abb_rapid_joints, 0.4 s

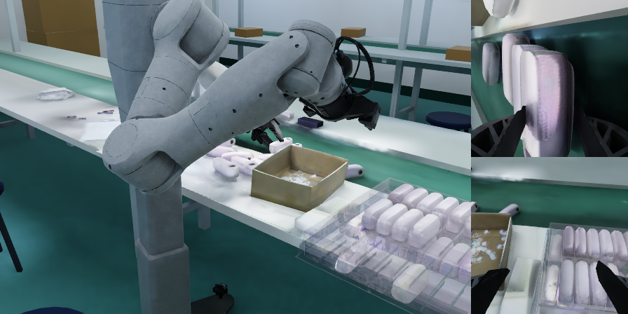R joints -132 -63 168 -130 15 48 83, 252 -403 287, 74 30 -60, 38 -92 1, 82. L joints 26 -45 19 -51 48 -45 32, 492 178 15, 24 -79 -56, -16 54 -83, 44. Camera -390 -1051 557, 46 81 -36, 87 -50 0
T_ROB_R: MoveAbsJ [-131.8,-63.1,167.7,-129.6,15.1,48.3,82.6], vmax, fine, tool0;
T_ROB_R: g_MoveTo 82.2;
T_ROB_L: MoveAbsJ [26.3,-45.3,18.9,-50.8,47.9,-44.5,32.3], vmax, fine, tool0;
T_ROB_L: g_MoveTo 44.2;

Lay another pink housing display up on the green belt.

T_ROB_L: MoveAbsJ [26.4,-45.1,18.8,-51.3,47.7,-44.3,31.9], vmax, fine, tool0;
T_ROB_L: g_MoveTo 59.2;
